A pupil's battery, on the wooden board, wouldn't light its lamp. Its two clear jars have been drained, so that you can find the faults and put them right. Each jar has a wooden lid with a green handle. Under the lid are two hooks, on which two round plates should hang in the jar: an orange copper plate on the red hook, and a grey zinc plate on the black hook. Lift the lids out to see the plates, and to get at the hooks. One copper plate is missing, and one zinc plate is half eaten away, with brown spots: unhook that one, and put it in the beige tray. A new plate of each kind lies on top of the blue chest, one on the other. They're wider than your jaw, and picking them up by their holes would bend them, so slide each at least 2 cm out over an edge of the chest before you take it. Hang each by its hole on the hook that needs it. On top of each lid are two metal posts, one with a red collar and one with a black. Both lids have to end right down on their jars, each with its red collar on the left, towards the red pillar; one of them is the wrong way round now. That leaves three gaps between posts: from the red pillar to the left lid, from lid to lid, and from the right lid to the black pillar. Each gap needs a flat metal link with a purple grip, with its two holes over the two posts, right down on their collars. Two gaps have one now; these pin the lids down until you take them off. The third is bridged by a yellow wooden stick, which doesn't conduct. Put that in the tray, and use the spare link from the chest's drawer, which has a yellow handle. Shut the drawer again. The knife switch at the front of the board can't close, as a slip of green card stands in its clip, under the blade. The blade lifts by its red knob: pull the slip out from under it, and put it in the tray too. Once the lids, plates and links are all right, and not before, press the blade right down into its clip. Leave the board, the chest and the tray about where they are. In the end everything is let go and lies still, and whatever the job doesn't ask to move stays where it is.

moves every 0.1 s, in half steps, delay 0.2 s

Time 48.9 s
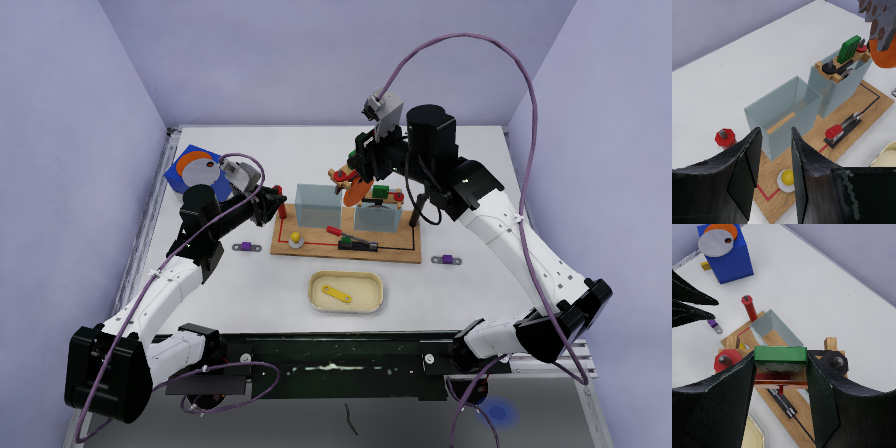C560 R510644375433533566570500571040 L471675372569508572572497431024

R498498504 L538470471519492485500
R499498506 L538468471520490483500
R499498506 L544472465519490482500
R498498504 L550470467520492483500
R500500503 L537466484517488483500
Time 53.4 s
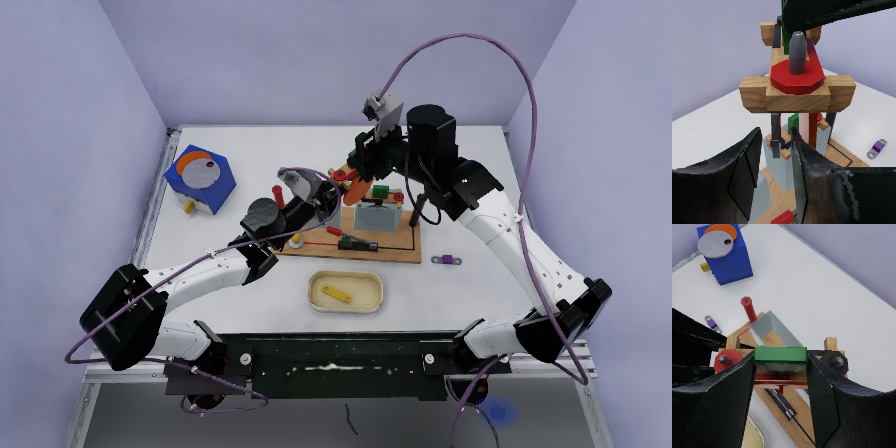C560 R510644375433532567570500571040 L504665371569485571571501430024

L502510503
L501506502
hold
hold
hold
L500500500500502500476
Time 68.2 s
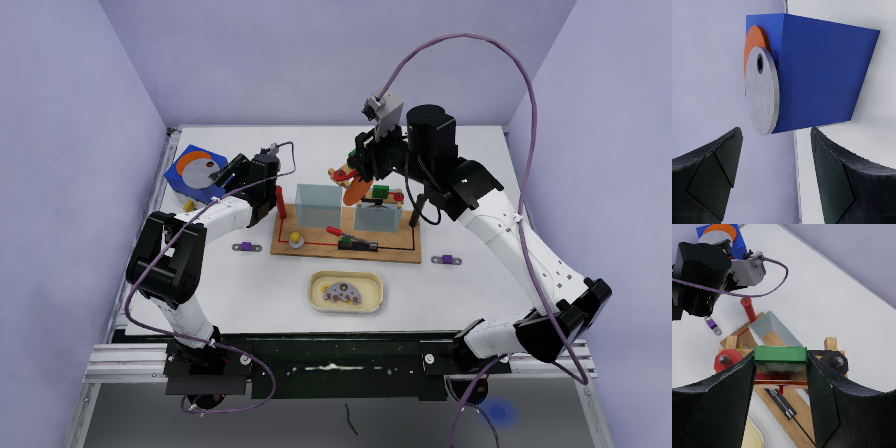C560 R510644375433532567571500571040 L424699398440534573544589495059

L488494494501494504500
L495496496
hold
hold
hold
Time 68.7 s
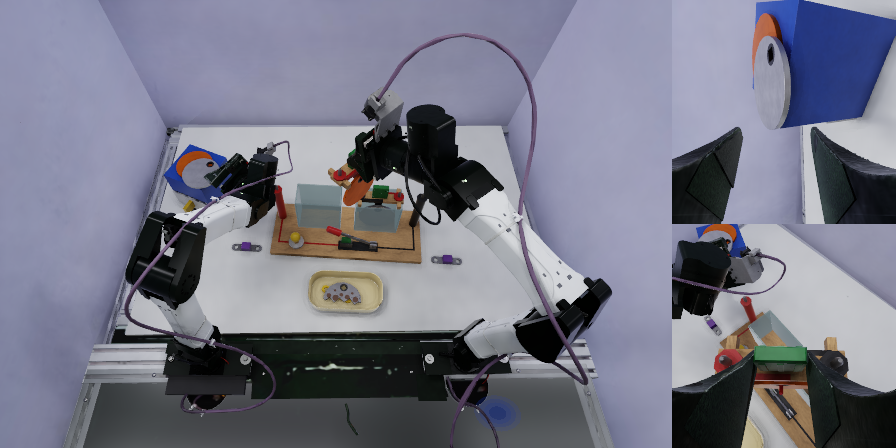C560 R510644375433532567571500571040 L422698397436531570542591498059

hold
L497504507497502507500
L492506510496504515500
L487510516494506526500
L484512519494506533500
L485506520496506532500
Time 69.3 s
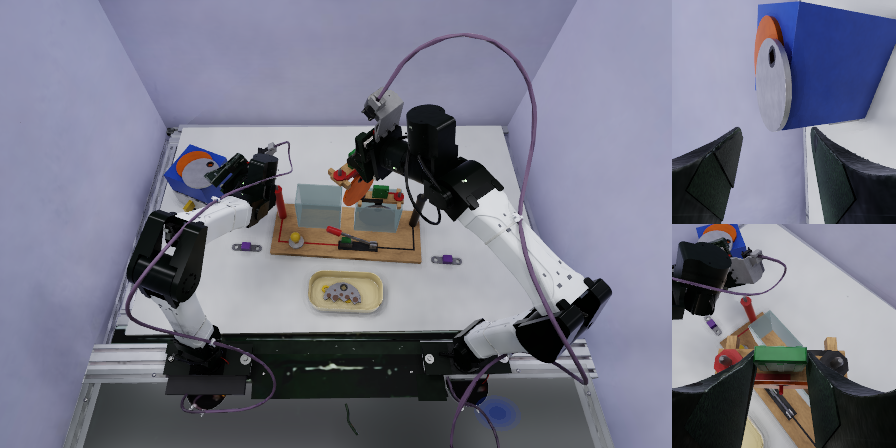C560 R510644375433532567571500571040 L421698397435529570538592496059

L488496521501506529500
L489488520504506527500
L489488520503506525500
L490490517502506520500
L491490516503504518491
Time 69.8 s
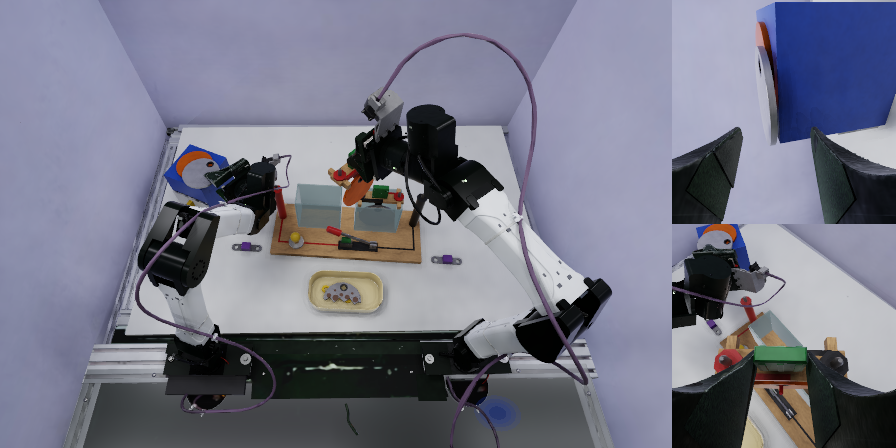C560 R510644375433532567571500571040 L418701400433521572520597490059

L495490513503504515491
L498490511504504509493
L500494507502504506500
L500494503
L501496504
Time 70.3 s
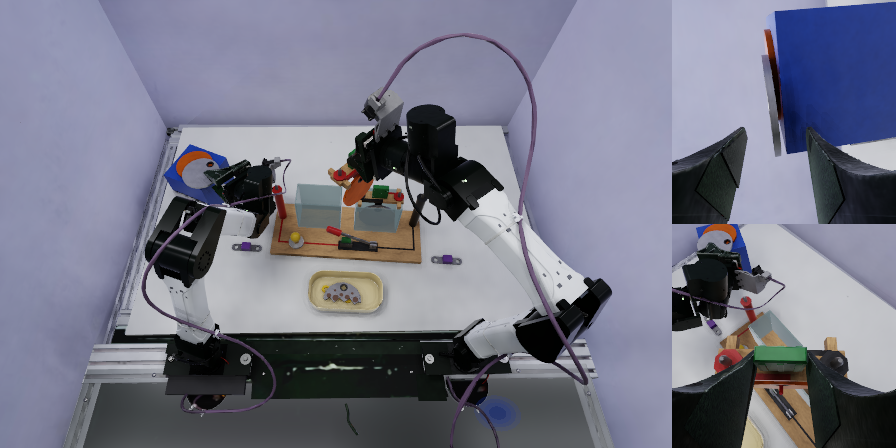C560 R510644375433532567571500571040 L417701402433514573510599489051

hold
hold
hold
hold
L501504502
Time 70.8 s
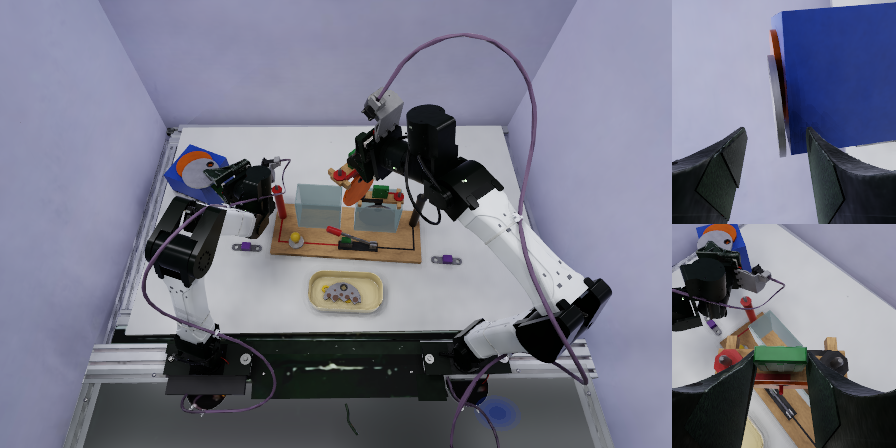C560 R510644375433532567571500571040 L417700402433513573508599490051

L501504502
L501504502500502500460
L501502502500502500460
L501502502500500500460
L501500502500500500487
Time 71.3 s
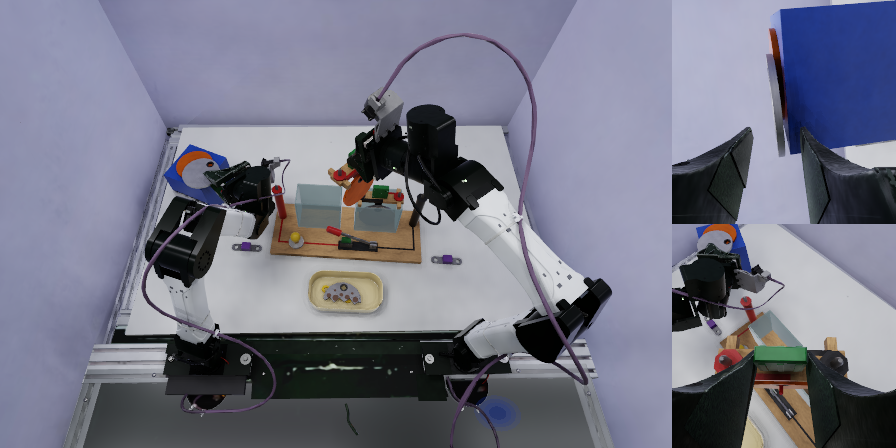C560 R510644375433532567571500571040 L416700402433513573508599490027

L501498502502500499493
L501502502498500501493
L501502502497500500493
L501502502
L500488500
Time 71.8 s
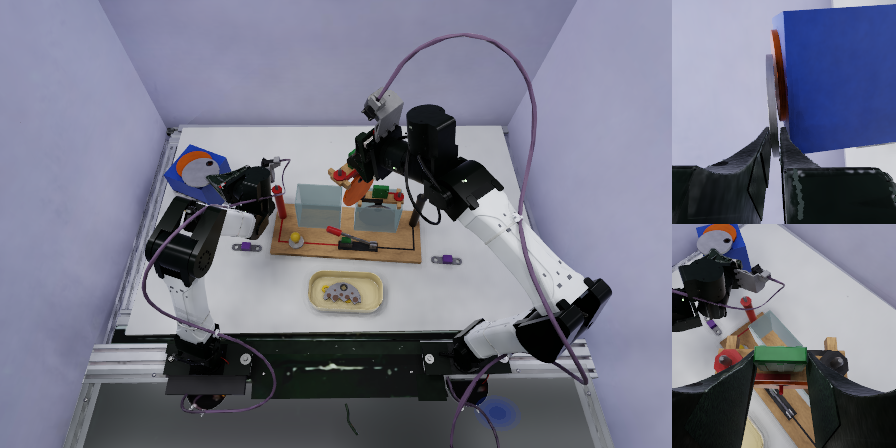C560 R510644375433532567571500571040 L417700402433512573509599492007

L500472500
L500448500
L500424500
L500406500
L501400502506500498495
L501402502510498498495
L501410502514498495495
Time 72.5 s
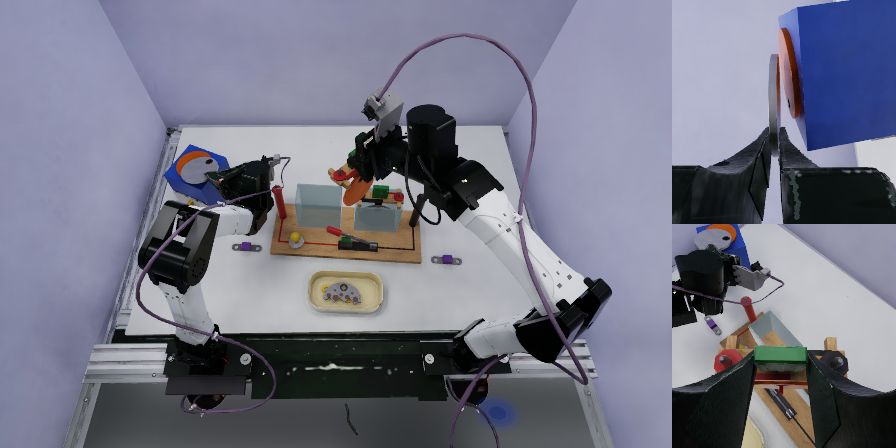C560 R510644375433532567571500571040 L417695402434516573507599485006

L501426502514498495495
L500438500514498495495
L501444502517498496495
L500444503518498495495
L501442504520498493495
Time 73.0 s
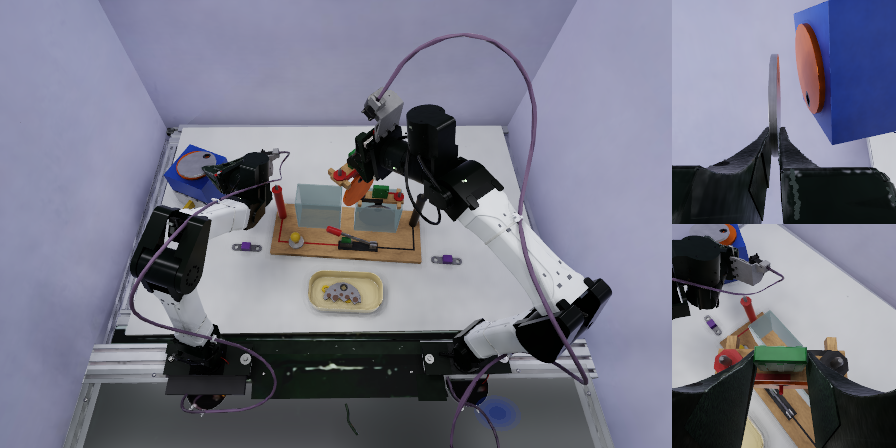C560 R510644375433532567571500571040 L417690402434518573506598482006

L501442504520498493495
L500444503518498495495
L500458500515498497495
L499480498509498499495
hold
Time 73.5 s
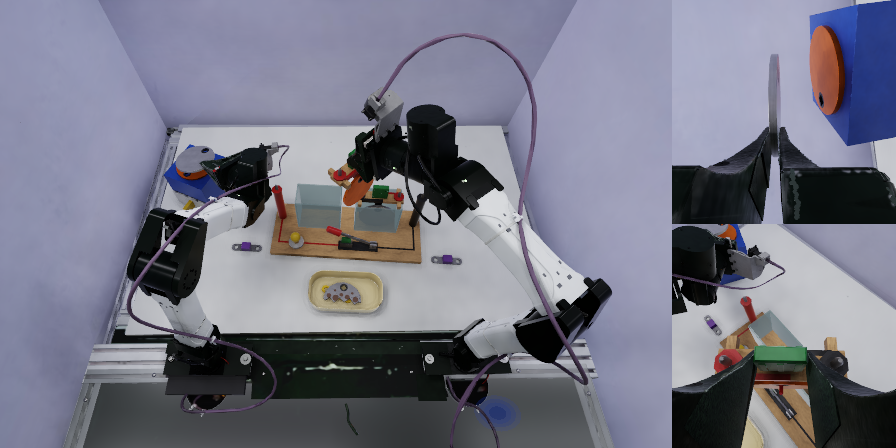C560 R510644375433532567571500571040 L417685402434515574508599487006

L500506500
L499506498
L499508498
L500508500
L500510500
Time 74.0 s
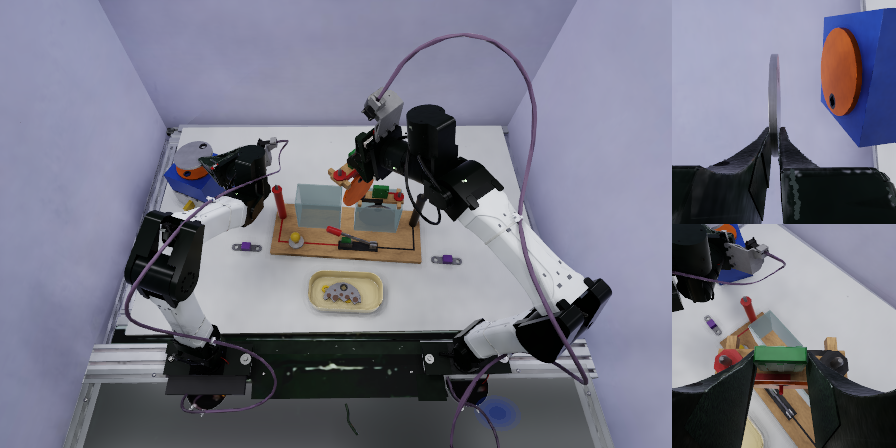C560 R510644375433532567571500571040 L417682402434513574509599491006

L500510500
L501510502
L501510502
L501510502
L500508500
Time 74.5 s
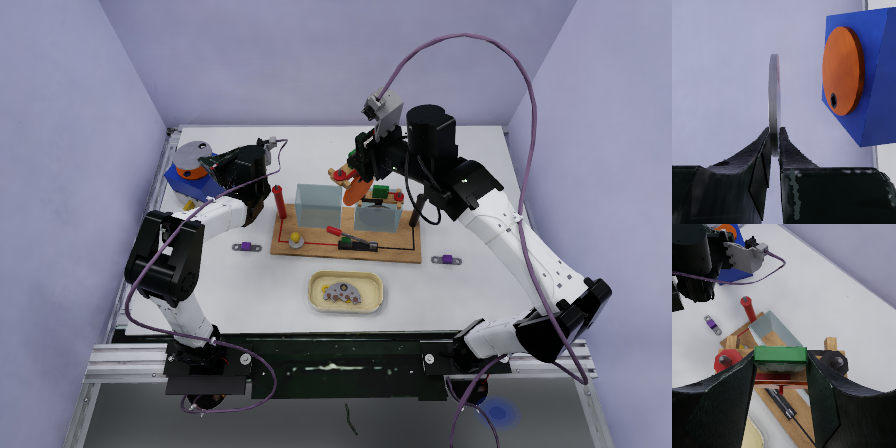C560 R510644375433532567571500571040 L417682402433512574509599492006

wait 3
L512502504505506494495
L525502507511512488495
L540500511518522477494
L552500515526528467495
L564498514530534459495
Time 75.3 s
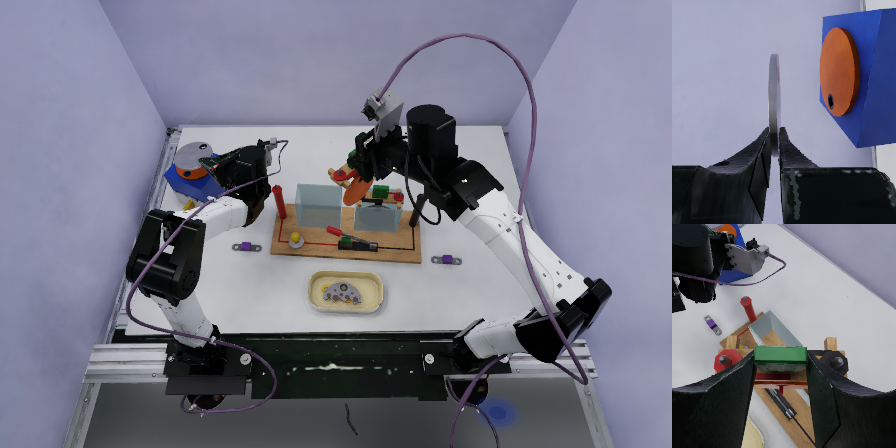C560 R510644375433532567571500571040 L417683403434512574510599492006

L568492513534538454495
L570480512536538450495
L570474509538538449495
L576472508535540449495
L579474505534540447495
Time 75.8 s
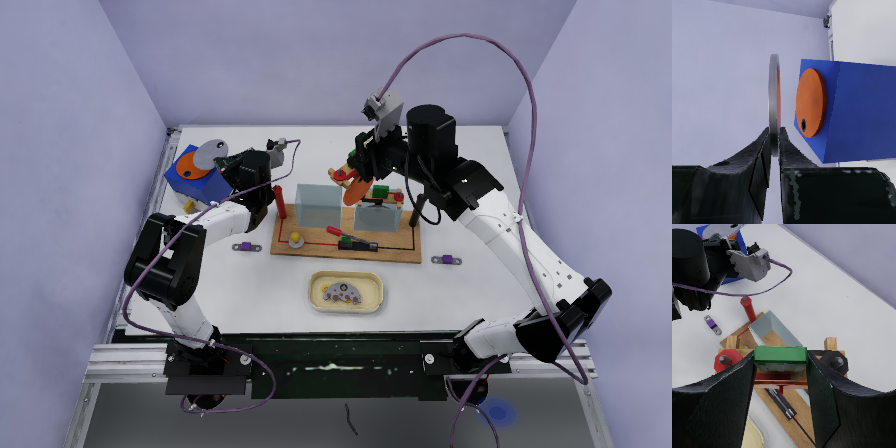C560 R510644375433532567571500571040 L426685405449514585528596501006

L583474503531542447495
L584470502531542447495
L587468498528542446494
L589466494528544446495
L591462490527544444495
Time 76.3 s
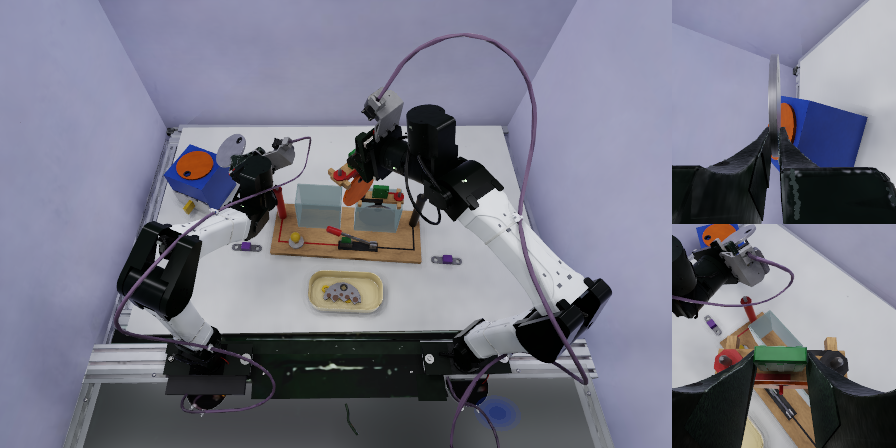C560 R510644375433532567571500571040 L438683406469511595552585507006

L590460486524546444495
L592456482524546444495
L594452478521548443495
L597452471520548445495
L597450468519550443495
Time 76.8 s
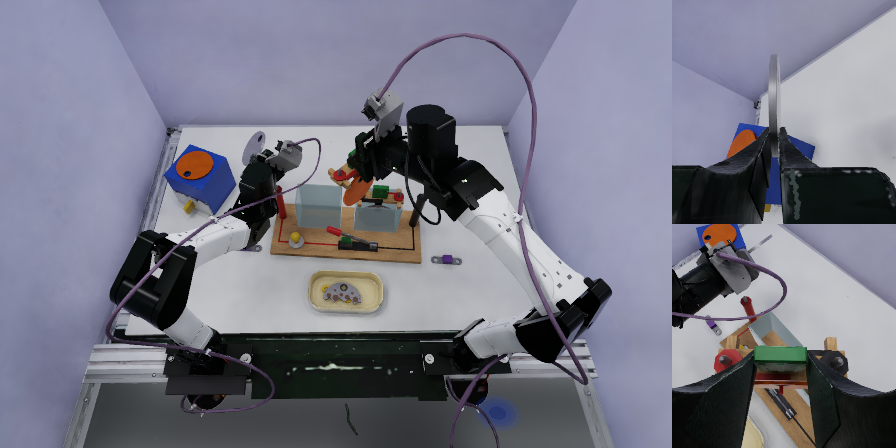C560 R510644375433532567571500571040 L452681405492507599574568502006

L597448461517550444495
L597446457515550445495
L595444451513552445495
L594442446511554446494
L592442440509554447495
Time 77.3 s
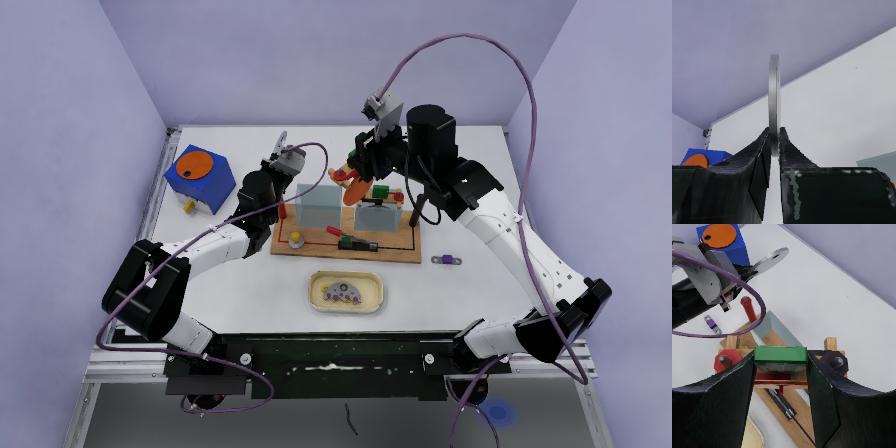C560 R510644375433532567571500571040 L466678401515500599588546487006

L592442436508554448495
L590444427506556449495
L587444422504558451495
L580442419504556453495
L573442422503552456495
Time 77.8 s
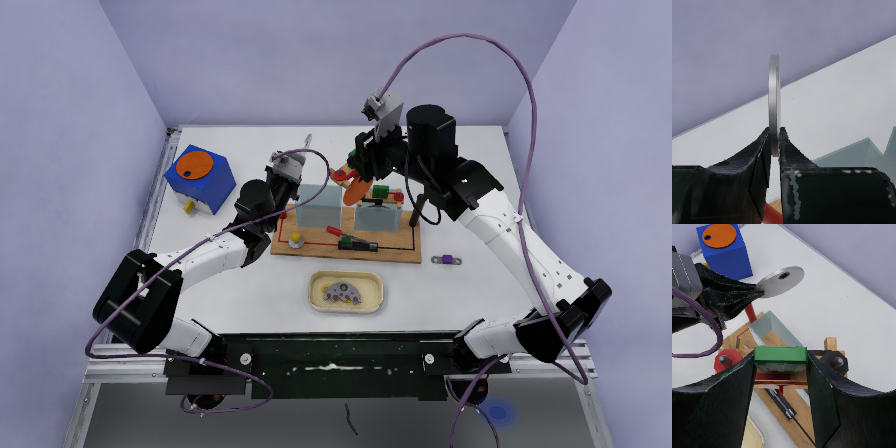C560 R510644375433532567571500571040 L480673393538493592591522464006

L561448430504546463495
L551458437504538471495
L544466445504532478495
L542470449503528483495
L536470453505524487495
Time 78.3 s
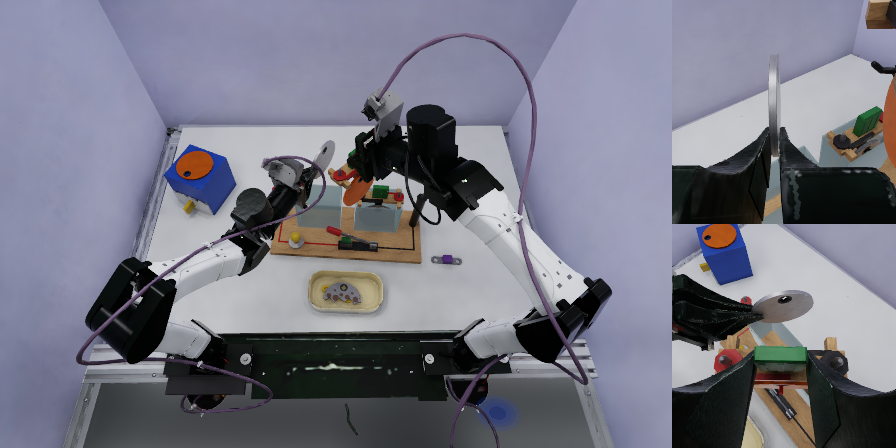C560 R510644375433532567571500571040 L490669384554485583584505446006

L529470458506520488495
L521472463506518488495
L519474465505516489495
L519474465506516491495
L524474464506516491495
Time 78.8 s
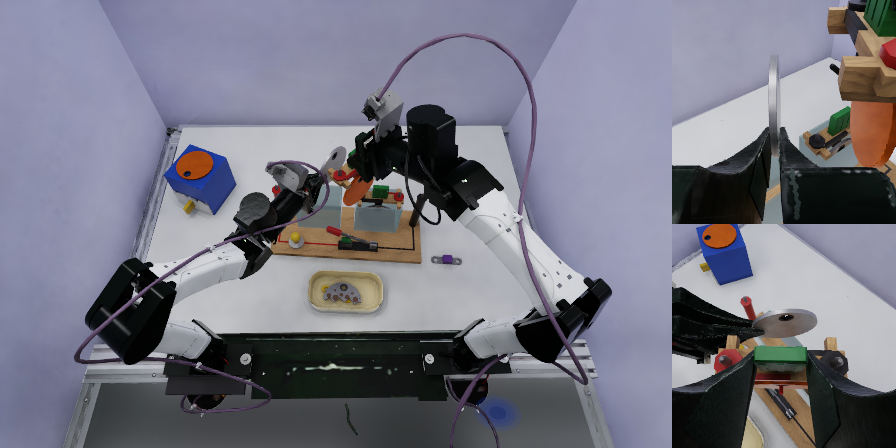C560 R510644375433532567571500571040 L495668380560484578580502440006

L522476465506516491495
L515476470506514491495
L509476474506512491495
L508476477504510492495
L508476477504510492495
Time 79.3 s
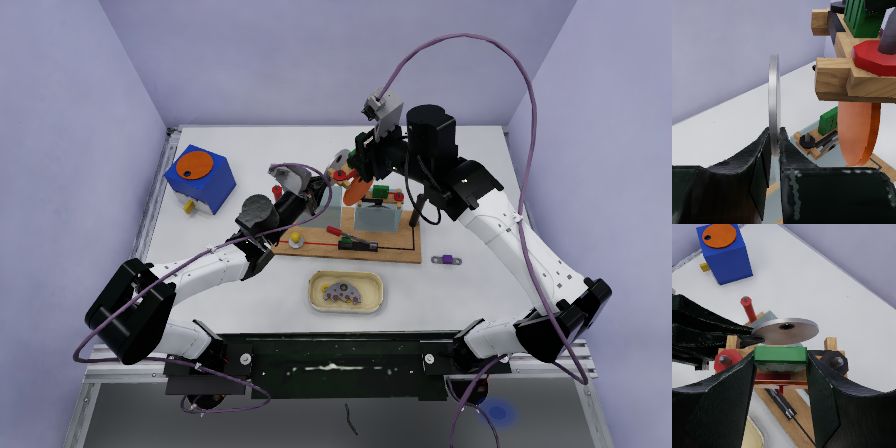C560 R510644375433532567571500571040 L497668378562484577578502437006

L508476477504510492495
L507478478504510492495
L504486485504508495495
L503494493503504498495
hold
hold
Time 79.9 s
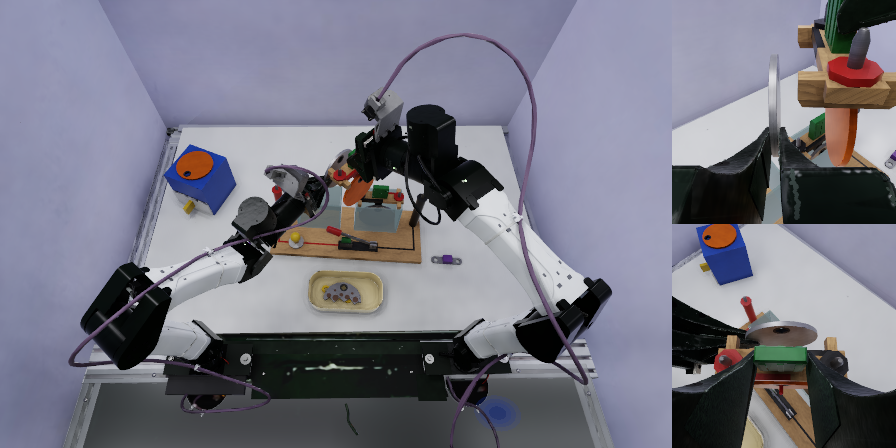C560 R510644375433532567571500571040 L498665375565480574575500434006

L500504503
L500506503
L500506503
L500506503
L500506503
L500506503
L500504503
L500504503
L506506498498502501495
L511506492
L515506490498504501495
L515508487498506501495
L511508492
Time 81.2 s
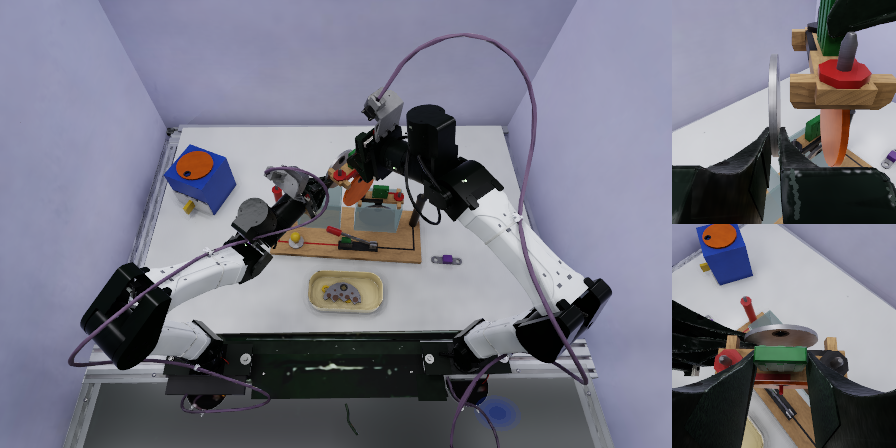C560 R510644375433532567571500571040 L499664374566479572574500433006

L510508493
L510508493498504501495
L510508493
L508508494
L509510491497504502495
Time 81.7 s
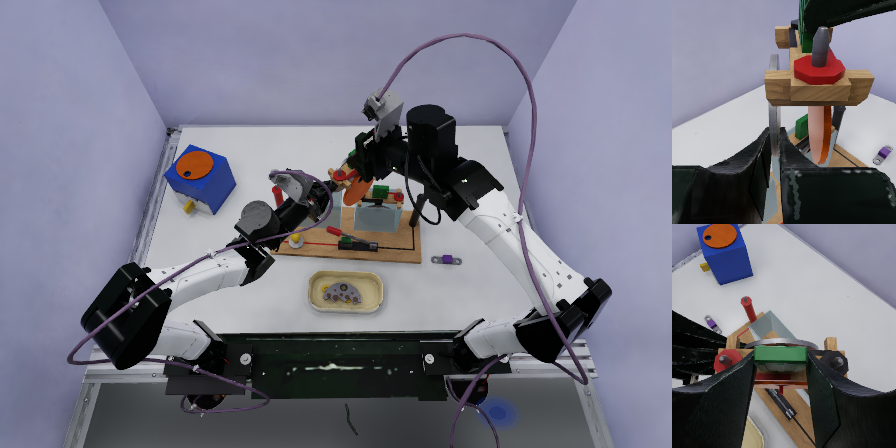C560 R510644375433532567571500571040 L501665372568480571572500431006

L507510493
L505510494
L505512494
L505512494
L503508498
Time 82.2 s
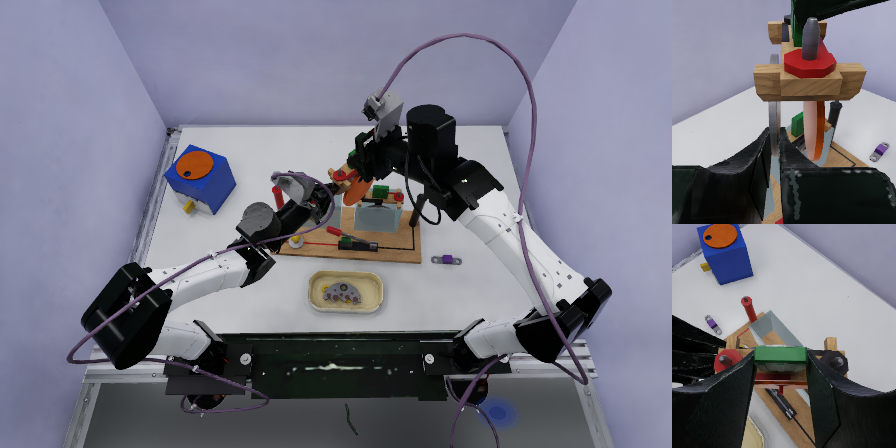C560 R510644375433532567570500571040 L502666371569481570571500430006

L502504499
hold
hold
L500502503498500501517
L500502503498500501517
L500502503498500501515
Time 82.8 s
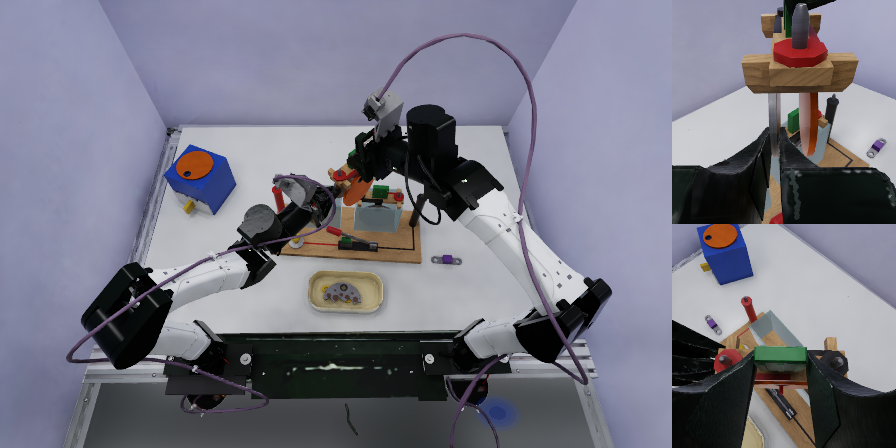C560 R510644375433532567570500571040 L503667370570482569570500429006

L500508503
R498496501 L500510503
R500496503 L500510503
R500496503 L489514491
R500496503 L476518480
R500496503 L458522464
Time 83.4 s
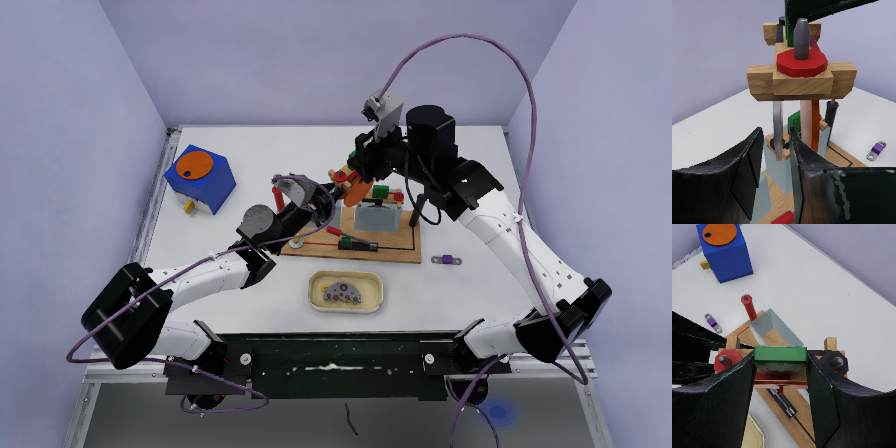C560 R510645375433533566570500571040 L503666370570480569570500429021

R498496501 L442524453497500502500
R500496503 L425522460492496506500
R498496501 L417526473486492508500
R500496503 L431528485484492509500
R500496503 L431542495476492512500
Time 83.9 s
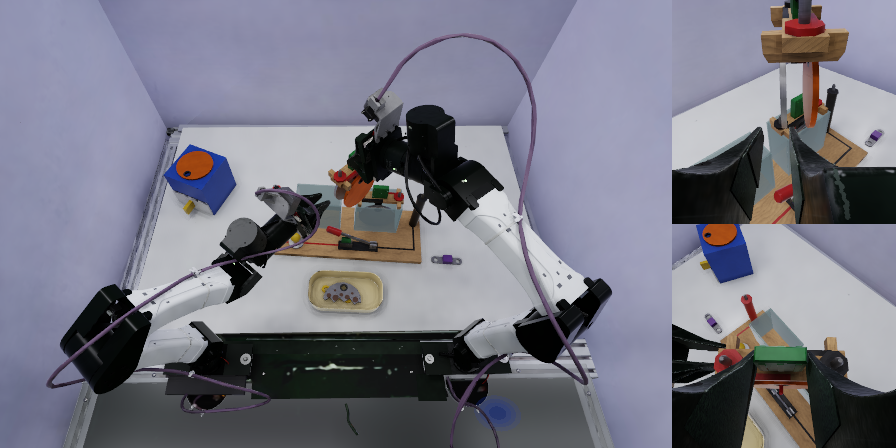C560 R510645375433533566570500571040 L493668364568481571572500431021

R498496501 L430556501470492516500
R500496503 L416564503464490518500
R500496503 L434556497467492516500
R498496501 L439556494466494514500
R498496501 L438556495464494515500
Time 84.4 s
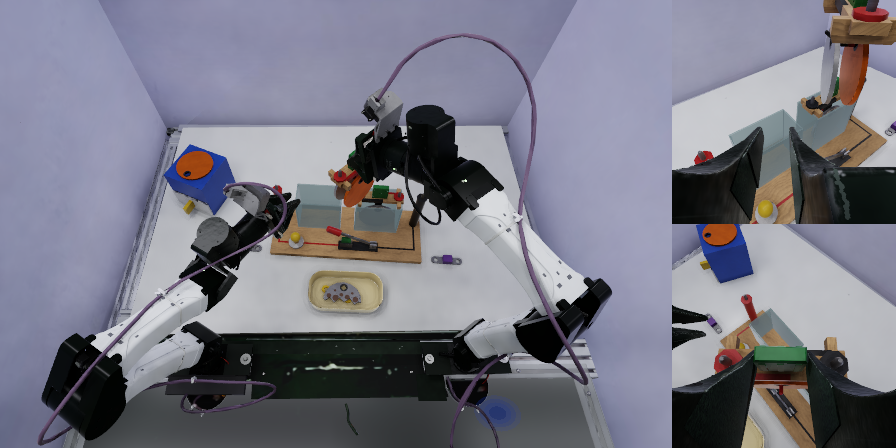C560 R510645375433533566570500571040 L477668364561489579579498439021

R500496500 L421548499464492515500
L436528499474494511500
L441516500475496510478
L441516503475498510478
L428518509474494511486
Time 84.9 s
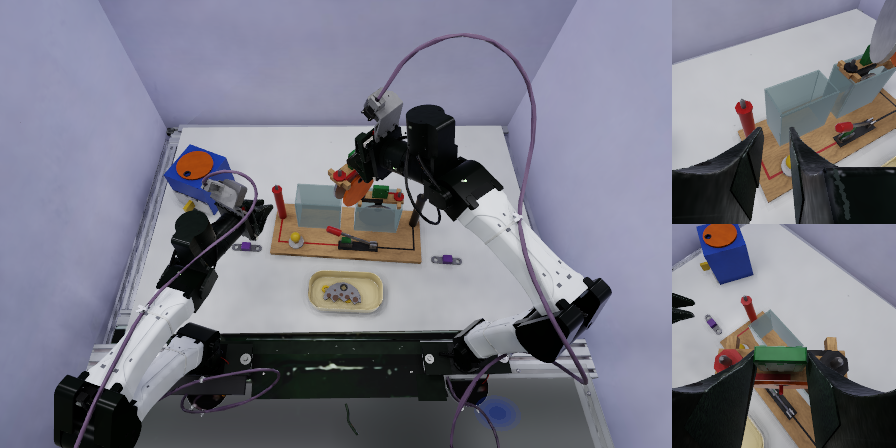C560 R510644375433533567570500571040 L461676366552507585585494448018

L440512508478496511500
R494502502500504500490 L446514511478500511500
R488504504500508500490 L445518516476500512500
R485508506500514500490 L431518527476496512500
R486508508498512501490 L444512522482498510500
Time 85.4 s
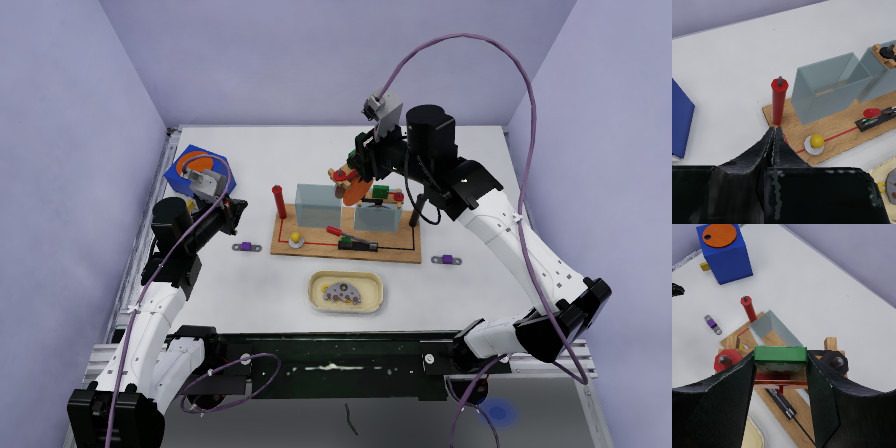C560 R510644376433532567571500571040 L448678369544521587590492456000

R485512513497520502490 L451510524484500509500
R484516519497526502490 L450508530484500511500
R480520524497532502490 L438500544484496511500
R482516520497528502490 L449498536487498509500
R487514524498532504490 L452502539487498509500
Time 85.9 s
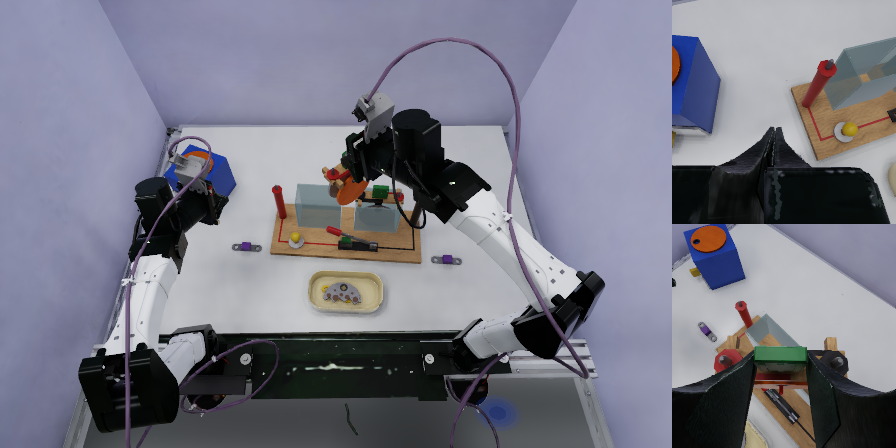C560 R506646377439533572576499565040 L434683376536536586593491465000

R491508526500536503490 L454504542487498509500
R490504527501538504490 L444500556487498509500
R491498521502532503490 L453500548490498507500
R492492523502534506490 L452502546489496508500
R493484525505536507490 L451502549487494509500
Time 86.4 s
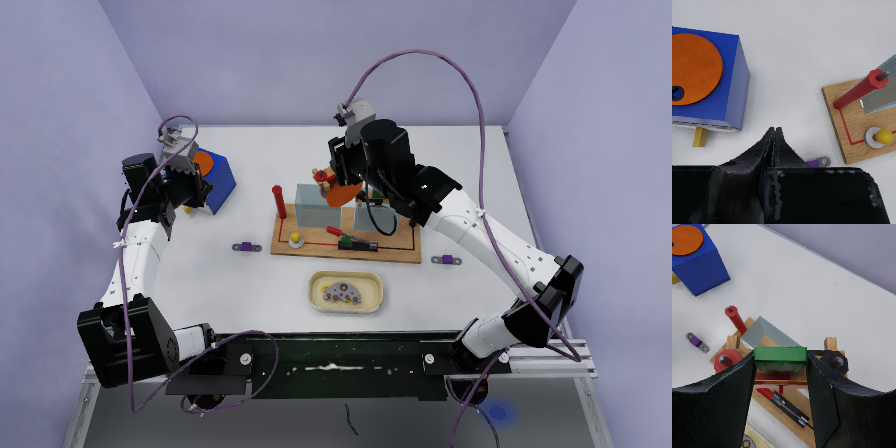C560 R502652380451536579585498553040 L424685386530545584595492471000

R490480527506540508490 L440498561485492510500
R493484522506534508490 L444500549487492509500
R495490521505536507490 L442506546487490509500
R498494521503538505490 L442508546485490510500
R494492523503540505490 L434506559484490511500
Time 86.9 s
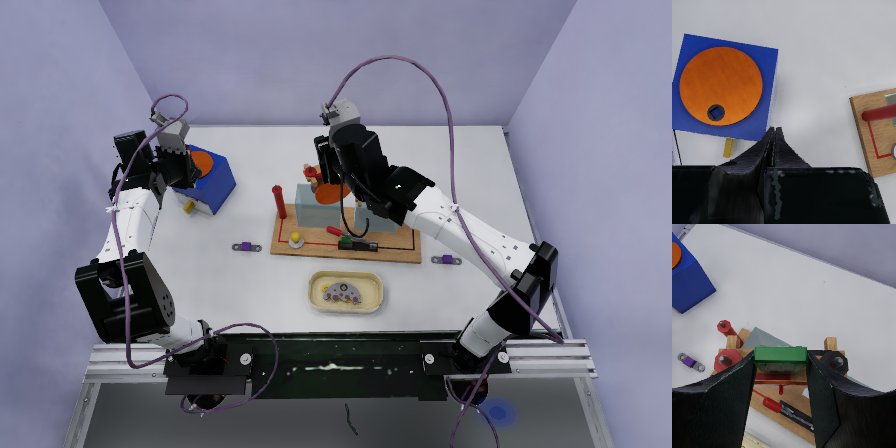C560 R497655383464535586592498540040 L415686397525552582597493475000

R498492518502534503490 L443504547487490509500
R501500516500536503490 L442508543484490509500
R505504514498538501490 L441510541481490508500
R503506515497542500490 L431504555482490510500
R509510509498536497490 L444508542484490509500
